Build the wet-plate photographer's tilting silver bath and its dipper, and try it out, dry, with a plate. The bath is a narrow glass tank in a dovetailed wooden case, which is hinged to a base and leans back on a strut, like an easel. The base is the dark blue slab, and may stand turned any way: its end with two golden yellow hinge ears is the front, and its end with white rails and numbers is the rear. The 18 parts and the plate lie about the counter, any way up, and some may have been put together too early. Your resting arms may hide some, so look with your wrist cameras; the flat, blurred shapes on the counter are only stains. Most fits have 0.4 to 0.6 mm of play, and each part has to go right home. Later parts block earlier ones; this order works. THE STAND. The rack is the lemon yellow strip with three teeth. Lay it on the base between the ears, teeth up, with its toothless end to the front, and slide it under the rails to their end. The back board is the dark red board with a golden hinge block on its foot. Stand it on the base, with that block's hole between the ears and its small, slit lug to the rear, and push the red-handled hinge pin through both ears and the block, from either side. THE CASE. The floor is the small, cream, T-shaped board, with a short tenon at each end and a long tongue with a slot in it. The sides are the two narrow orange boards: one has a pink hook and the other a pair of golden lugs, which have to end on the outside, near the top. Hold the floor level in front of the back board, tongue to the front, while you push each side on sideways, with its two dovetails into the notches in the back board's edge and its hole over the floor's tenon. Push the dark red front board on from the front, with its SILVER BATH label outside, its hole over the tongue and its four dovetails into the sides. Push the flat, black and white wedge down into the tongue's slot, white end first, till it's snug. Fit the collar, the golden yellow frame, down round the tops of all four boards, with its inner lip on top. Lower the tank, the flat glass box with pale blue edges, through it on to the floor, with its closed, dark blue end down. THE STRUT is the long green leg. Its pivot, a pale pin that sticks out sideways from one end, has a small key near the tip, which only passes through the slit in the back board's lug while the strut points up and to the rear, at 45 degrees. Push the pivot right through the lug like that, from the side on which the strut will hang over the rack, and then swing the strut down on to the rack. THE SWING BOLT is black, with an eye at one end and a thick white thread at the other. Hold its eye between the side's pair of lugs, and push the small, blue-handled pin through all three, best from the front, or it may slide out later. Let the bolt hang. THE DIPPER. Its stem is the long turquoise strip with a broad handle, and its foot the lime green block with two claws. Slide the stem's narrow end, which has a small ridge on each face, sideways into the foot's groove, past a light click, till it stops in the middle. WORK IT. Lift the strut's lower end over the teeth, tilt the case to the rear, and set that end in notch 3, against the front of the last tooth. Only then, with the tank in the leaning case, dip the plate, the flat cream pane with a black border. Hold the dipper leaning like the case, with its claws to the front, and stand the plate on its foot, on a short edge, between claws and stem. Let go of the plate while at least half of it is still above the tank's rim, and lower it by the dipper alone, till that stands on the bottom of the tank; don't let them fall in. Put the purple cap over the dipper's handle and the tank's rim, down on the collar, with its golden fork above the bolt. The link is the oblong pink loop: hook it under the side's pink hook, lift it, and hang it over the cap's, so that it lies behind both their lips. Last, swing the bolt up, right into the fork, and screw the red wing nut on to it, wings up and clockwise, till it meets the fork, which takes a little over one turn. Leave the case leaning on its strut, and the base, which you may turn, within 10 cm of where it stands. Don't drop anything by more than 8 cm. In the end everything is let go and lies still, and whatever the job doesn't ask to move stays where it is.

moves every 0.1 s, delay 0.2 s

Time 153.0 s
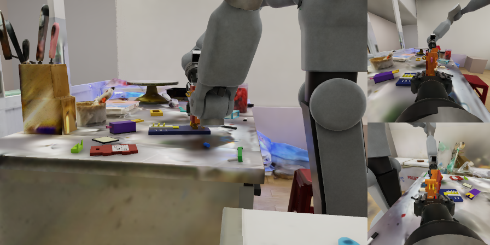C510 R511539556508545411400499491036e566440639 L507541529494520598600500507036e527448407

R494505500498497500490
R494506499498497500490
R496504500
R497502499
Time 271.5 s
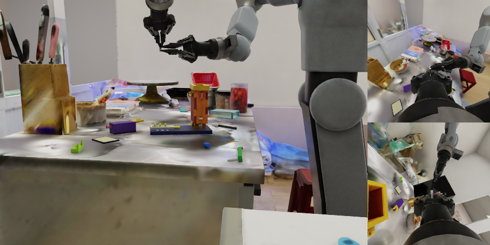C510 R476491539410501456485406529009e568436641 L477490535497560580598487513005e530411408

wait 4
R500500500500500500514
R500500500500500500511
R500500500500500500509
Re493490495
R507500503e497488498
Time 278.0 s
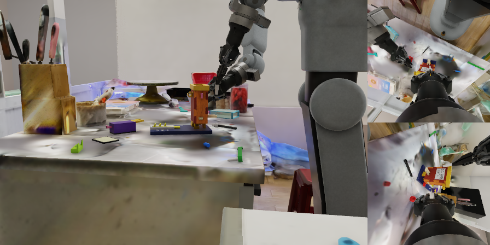C510 R508537564425542449467409474019e577427645 L521523537466594503518509402005e527386477

L492516508494505500495
L494514507497503499495
L496513504
L496511501e490519496
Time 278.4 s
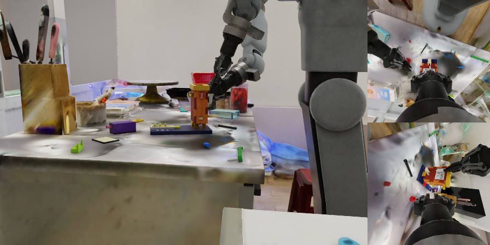C510 R508537564425542449467409474019e577427645 L518529539465594498512503401005e520398479

L498507500e491518494
L500505501
Re504503502 L499505502
Re504503502 L498506501
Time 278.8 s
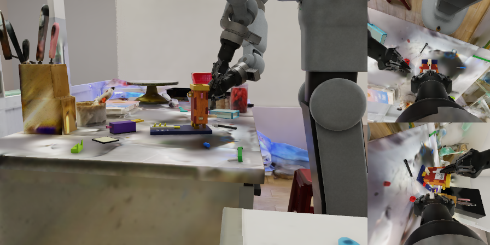C510 R508537564425542449467409474019e577427645 L517532539465594498512502401005e517404477

L498505500e492518493
L498505501e491521491
L500506501
L499504502
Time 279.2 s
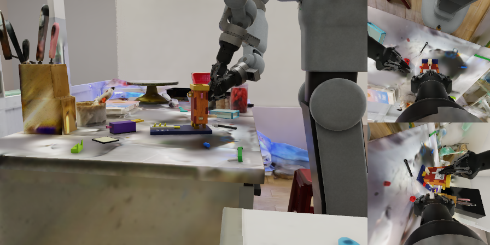C510 R508537564425542449467409473019e578427646 L516535539465594498512502401005e515408476

L499502501
Le497508496
Le497508496
hold
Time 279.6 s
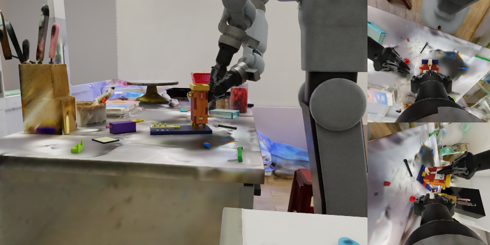C510 R508537564425542449467409474019e578427646 L515535539465594498512502401005e514411475

hold
hold
L501502501500501501495
L503504500500502502495
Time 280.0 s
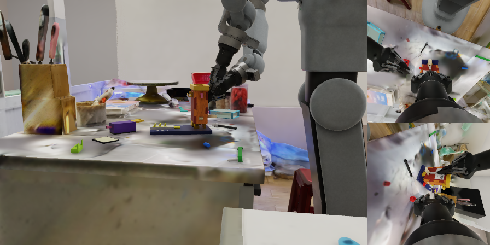C510 R508537564425542449467409473019e578427646 L515535539465594498512503401005e514412475

L504505500
L503505499e494518495
L501504499e493522491
L502504499
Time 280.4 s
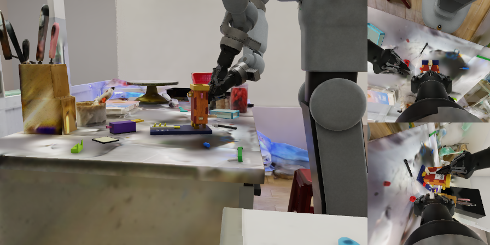C510 R508537564425542449467409473019e578427646 L516536540463593499510503401005e513413475

L501502501
L500502500
L499502500e496516494
L499503500e496519493
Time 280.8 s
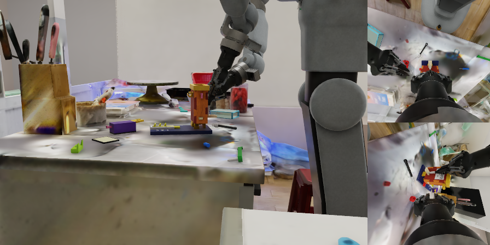C510 R508537564425542449467409473019e578427646 L516538539464593499510503401005e512419473

L502505500
L501505501
L500506500
L499507500
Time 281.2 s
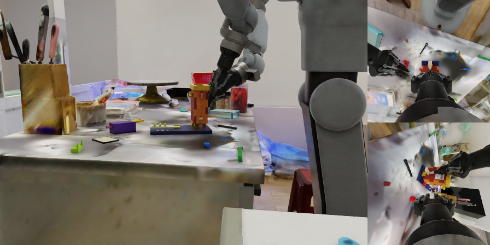C510 R508537564425542449467409473019e578427646 L516539540464593499511503401005e511423472

L499507500e498513498
L500506500e498514498
L501506500
L500505500
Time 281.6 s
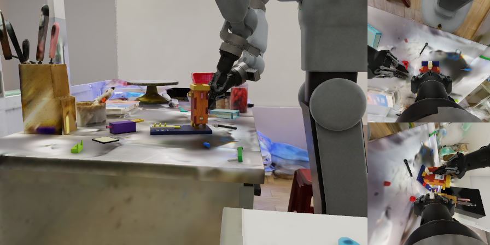C510 R508537564425542449467409473019e578427646 L516541540464593499510503401005e510425472

L500506499
L501505499
L501504498
L502504498
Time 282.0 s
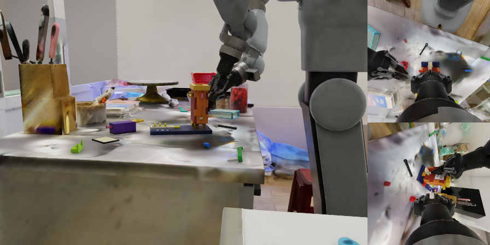C510 R508537564425542449467409473019e578427646 L515543540464593499511503401005e510427472

L502504498
L502504498
L503504498e499509498
L502503498e499508498
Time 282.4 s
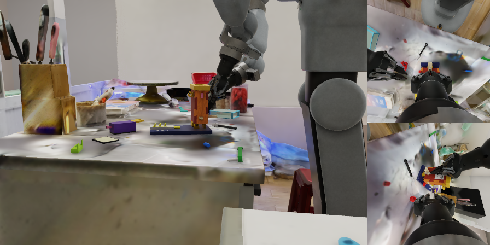C510 R508537564425542449467409473019e578427646 L515544540464593499511503401005e510428471

L502503498
L502503498
L502503498
L502503498
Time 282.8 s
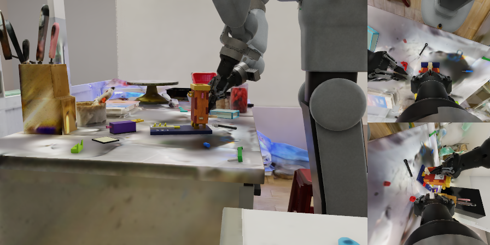C510 R508537564425542449467409473019e578425646 L515544540463593499510503401005e510429471

L503503498
L503503498
L502503498
R504501507506499496540 L502502498499500500514
R508501513512498491540 L502501498500500500509
R510494517513497490540 L501501499500500500507
R512493519513496489535 L499499500
R515494525513496489524 L502492501502501499500
